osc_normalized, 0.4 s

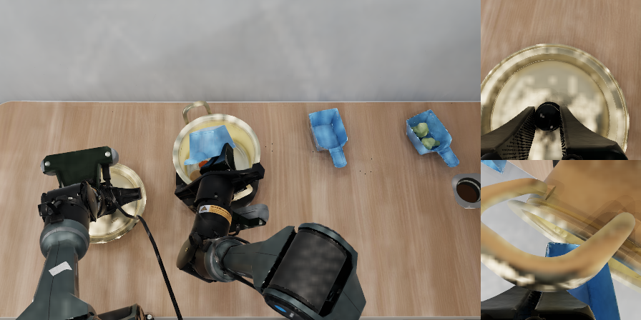R 303 -12 136, 95 -15 -28, -2 84 -54, 1. L 239 220 78, 46 9 -88, 20 -98 0, 22. Camera -120 -42 976, 44 1 -90, 1 -100 0

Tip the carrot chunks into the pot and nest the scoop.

[-0.028, -0.007, 0.117, -0.257, -0.023, 0.128, 1.00, 0.000, 0.000, 0.000, 0.000, 0.000, 0.000, 1.00]
